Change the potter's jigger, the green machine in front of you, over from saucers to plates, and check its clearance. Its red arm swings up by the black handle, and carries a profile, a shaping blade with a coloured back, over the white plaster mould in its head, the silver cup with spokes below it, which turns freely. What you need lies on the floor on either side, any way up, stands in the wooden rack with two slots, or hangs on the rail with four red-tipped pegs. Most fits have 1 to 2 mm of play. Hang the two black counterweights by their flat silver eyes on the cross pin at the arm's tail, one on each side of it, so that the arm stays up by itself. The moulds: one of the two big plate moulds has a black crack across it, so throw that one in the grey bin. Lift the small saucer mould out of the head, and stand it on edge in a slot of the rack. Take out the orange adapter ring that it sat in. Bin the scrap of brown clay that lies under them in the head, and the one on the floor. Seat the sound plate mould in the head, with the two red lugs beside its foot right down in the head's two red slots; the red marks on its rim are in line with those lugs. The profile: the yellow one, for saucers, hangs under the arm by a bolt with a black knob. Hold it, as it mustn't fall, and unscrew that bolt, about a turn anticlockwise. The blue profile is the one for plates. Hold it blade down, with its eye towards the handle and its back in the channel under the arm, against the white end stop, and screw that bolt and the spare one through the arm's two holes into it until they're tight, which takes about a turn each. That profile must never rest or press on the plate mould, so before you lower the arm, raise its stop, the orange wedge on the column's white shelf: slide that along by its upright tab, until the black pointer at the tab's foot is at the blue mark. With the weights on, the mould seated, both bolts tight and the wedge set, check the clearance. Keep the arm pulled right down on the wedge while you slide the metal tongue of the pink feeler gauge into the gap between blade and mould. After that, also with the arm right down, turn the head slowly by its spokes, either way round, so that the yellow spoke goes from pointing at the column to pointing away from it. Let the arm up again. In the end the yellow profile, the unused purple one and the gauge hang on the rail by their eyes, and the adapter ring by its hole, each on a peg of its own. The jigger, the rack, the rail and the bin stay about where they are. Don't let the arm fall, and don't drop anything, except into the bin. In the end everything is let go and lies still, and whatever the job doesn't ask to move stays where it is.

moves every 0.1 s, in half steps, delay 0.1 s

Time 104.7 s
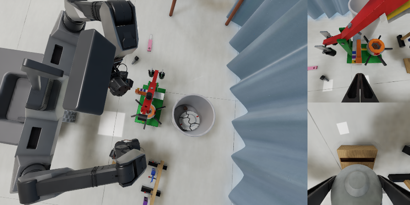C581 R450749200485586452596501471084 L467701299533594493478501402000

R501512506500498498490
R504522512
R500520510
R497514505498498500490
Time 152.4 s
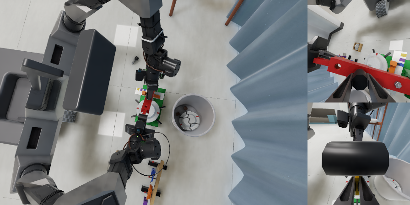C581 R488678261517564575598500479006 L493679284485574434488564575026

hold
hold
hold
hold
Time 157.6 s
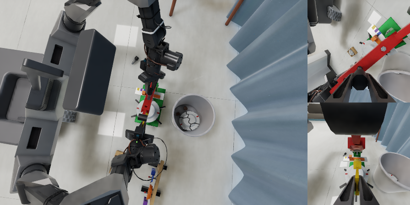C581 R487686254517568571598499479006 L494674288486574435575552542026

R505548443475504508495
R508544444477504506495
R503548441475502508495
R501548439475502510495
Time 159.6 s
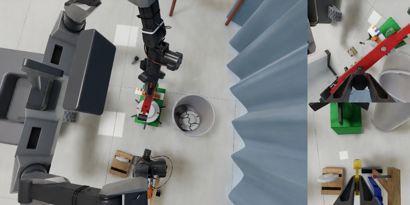C581 R488724207501600503597500474006 L494674288485574435575552542026

R512504484
R512506484
R510506484496502503495
R508504485
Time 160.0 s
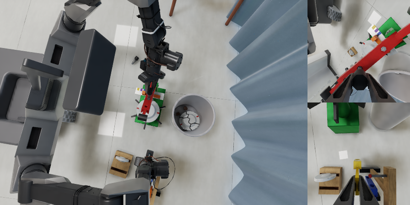C581 R491725206501600502597500474006 L494674288485574435575552542026

R504504487
R500502490
R497502490
R497502490
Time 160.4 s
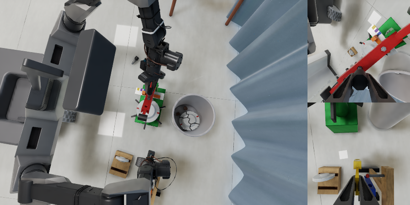C581 R492725205501600502597500474006 L494674288485574435575552542026

R497502492
R497502492
R497500492
R499500494
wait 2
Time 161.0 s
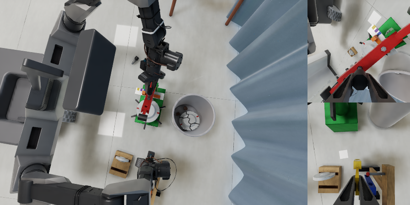C581 R492725204500600501596500473006 L494674288485574435575552542026

hold
R512500500
R522500501
R520500501
R514502500
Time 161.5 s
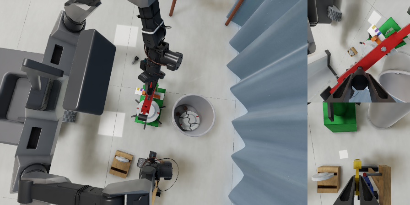C581 R495725204500600501596500473006 L494674288485574435575552542026

R508502501
R514502500
R514502498
R510502499
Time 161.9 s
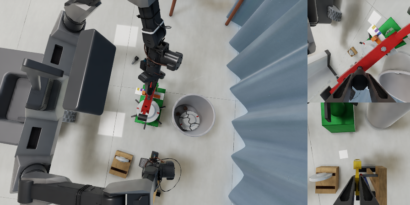C581 R497725204500600501596500473006 L494674288485574435575552542026

R508502497
R512502496
R510502497
R506502499
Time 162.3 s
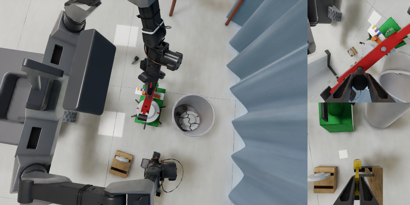C581 R499725203500600501596500473006 L494674288485574435575552542026

hold
hold
hold
hold
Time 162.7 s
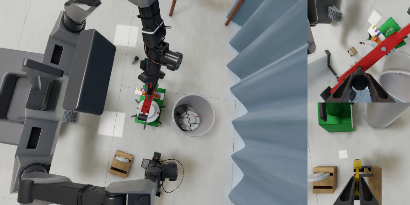C581 R499725203500600501596500473006 L494674288485574435575552542026

R506500499502498500495
R512500498
R516500496502500498495
R510500499
R508504497
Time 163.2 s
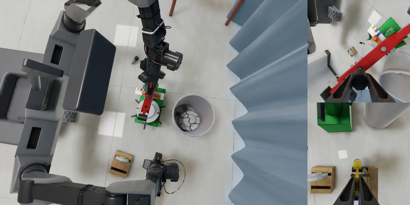C581 R501725202501600501597500474006 L494674288485574435575552542026

R510508499
R508508499
R502504500
hold
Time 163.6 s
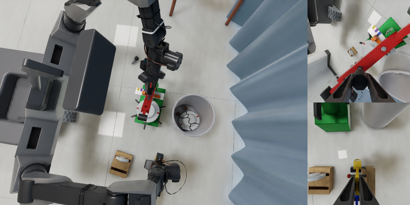C581 R503726202501600501597499474006 L494674288485574435575552542026

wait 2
R500500502502500500514
R500500502500500500514
R500500500500500500510
hold
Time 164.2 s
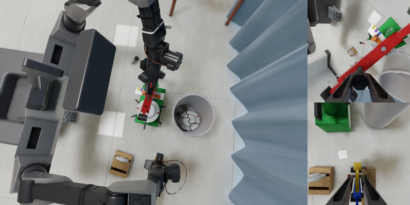C581 R503726202501600502597500474018 L494674288485574435575552542026

hold
hold
hold
hold
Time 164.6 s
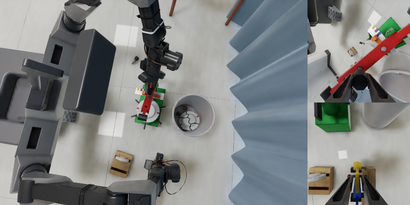C581 R503726202501600502597500474018 L494674288485574435575552542026

hold
R500472502
R498444502
R503438495500512498527
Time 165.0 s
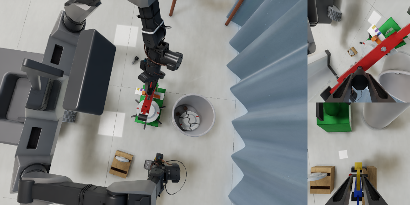C581 R502725202499600502597501474018 L494674288485574435575552542026

R506444487497522496527
R502466486497530496515
R498482484500536498500
R497492480500538498500
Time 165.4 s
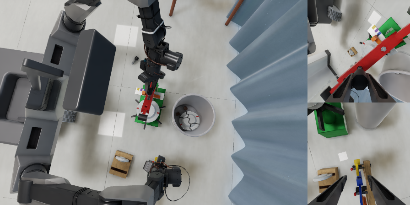C581 R502716201501600501591500458045 L494674288485574435575552542026

R497494480498540498500
R497492482498538498500
R497492482498538498500
R497492480498538498500
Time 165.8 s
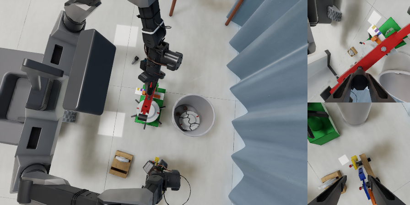C581 R501716197501600500575499434045 L494674288485574435575552542026

R497494480498538498500
R497494480498538498500
R497494480498538498500
R497492480498538498500
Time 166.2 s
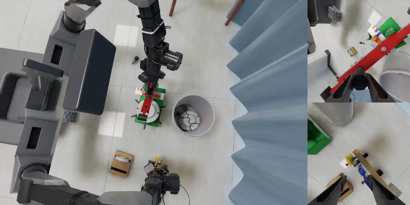C581 R500715194501600498554498416045 L494674288485574435575552542026

R497492480500538498500
R497492480500540498500
R497494480498540498500
R495494481498538500500
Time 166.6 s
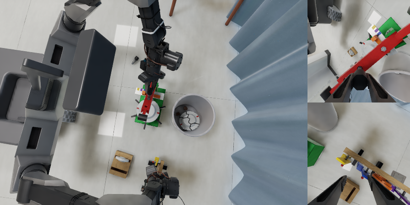C581 R499715190501600497527497404045 L494674288485574435575552542026

R493494481498538500500
R495494481498538500500
R495492483498534500500
R496494488500522500500
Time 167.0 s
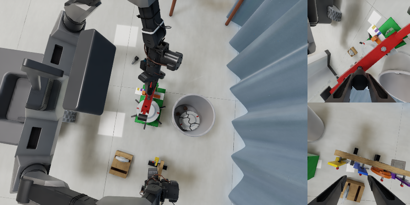C581 R498714186499600495497495400045 L494674288485574435575552542026

R499494490500522498500
R498494488500530498500
R499494490500520500500
R499496490498514500500
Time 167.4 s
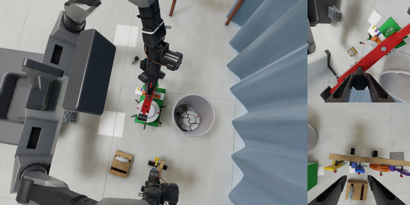C581 R497714184499600495483495402045 L494674288485574435575552542026

R499496492500518500500
R501496494500512498500
R501496496
R502496500
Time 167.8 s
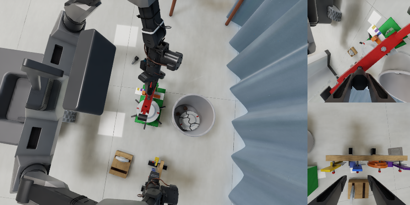C581 R497714183498600495475495403045 L494674288485574435575552542026

R504496499
R502496500
hold
hold
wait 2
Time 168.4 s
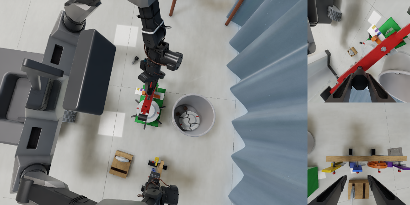C581 R497713183499600495474495404045 L494674288485574435575552542026

hold
R504528497
R507550495500502498500
R501550496
R492548499
R498542498
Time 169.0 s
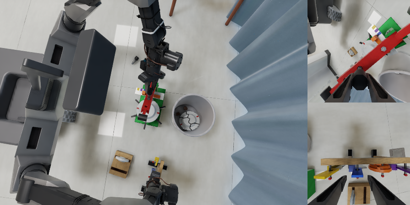C581 R498719183500600494473495404045 L494674288485574435575552542026

R498540498
R496532499
R496526499
R500522498
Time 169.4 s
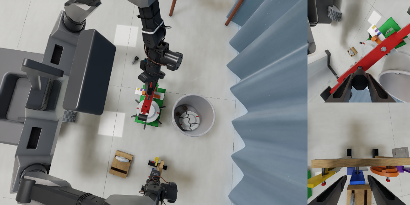C581 R498724183500600494473495404045 L494674288485574435575552542026

R500516498
R498512500500498500460
R498508500500498500460
R498506500500498500470
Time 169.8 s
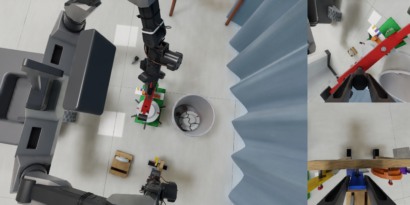C581 R498726182501600494473494404029 L494674288485574435575552542026

R498504500500500500473
R498504500500500502473
R498504500500498502473
R494500501
R494494501
R491494505
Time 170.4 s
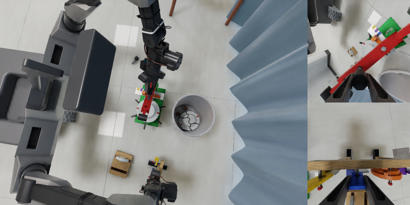C581 R498726182501600494473494404028 L494674288485574435575552542026

R489494510502500500490
R491494507
R495494505
R498496502
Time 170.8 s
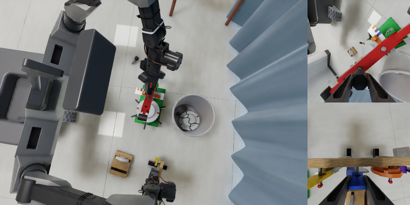C581 R497726182501600494473495404028 L494674288485574435575552542026

R496496503
R496496503
R498496502
R498496502
hold
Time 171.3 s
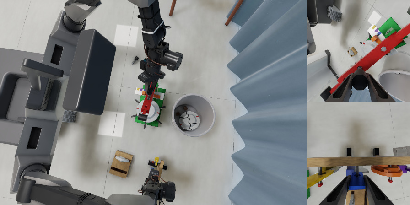C581 R497726183500600495473495404028 L494674288485574435575552542026

R502498502
hold
hold
R502498502
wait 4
R499498496
R499496492
R489496496
R484498502
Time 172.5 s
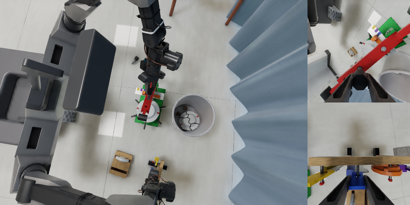C581 R496726183500600495473495404028 L494674288485574435575552542026

R483498505
R490498501
R492498501
R490500501
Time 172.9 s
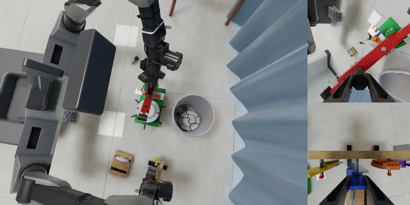C581 R493725184500600495474495404028 L494674288485574435575552542026

R484500502
R484500502
R492498501
hold
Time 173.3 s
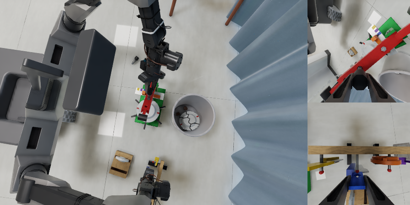C581 R491726184500600495474495404028 L494674288485574435575552542026

hold
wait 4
R488494514504500499490
R474486526508500499490
R478462556520500497490
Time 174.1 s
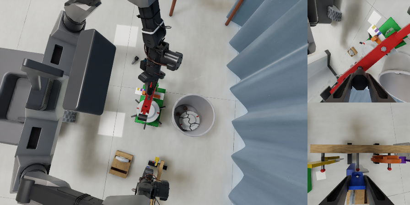C581 R489725186501600496474497404028 L494674288485574435575552542026

R491442576529498492490
R505428586533498489490
R505424586533498489490
R503424587533498489490
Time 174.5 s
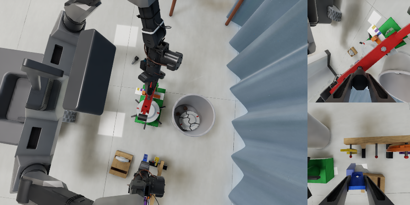C581 R487715201505598517474517405028 L494674288485574435575552542026

R501426587535498489490
R503426589535498489490
R501426587533498491490
R501426589535498491490
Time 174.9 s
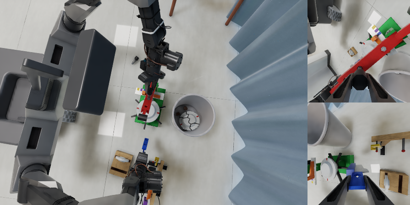C581 R486701218510591540477541412028 L494674288485574435575552542026

R501426589535498489490
R499426589535496489490
R497426589535496489490
R500436577531498491490
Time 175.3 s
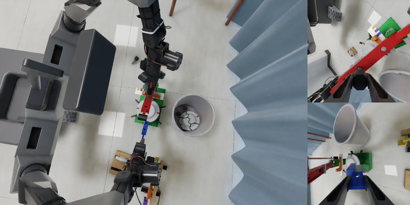C581 R486686238516576563481565427028 L494674288485574435575552542026

R498444567527498492490
R502456550516498496490
R504464540506498497490
R506478523
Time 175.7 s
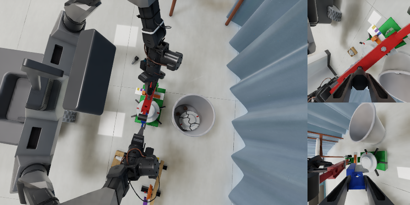C581 R486678248518568572484574434028 L494674288485574435575552542026

R506488511
R504496501
hold
hold
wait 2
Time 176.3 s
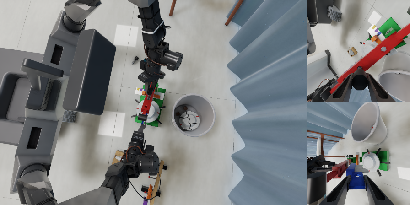C581 R487676249518567572485574435028 L494674288485574435575552542026

hold
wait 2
R501494508
R504490516
R505488517
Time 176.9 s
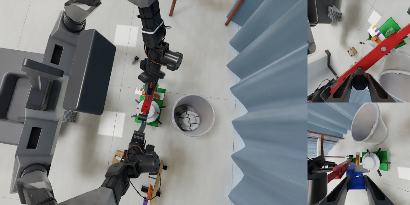C581 R487675250518567572484574435028 L494674288485574435575552542026

R502490514
R502490514
R502486516
R503492518
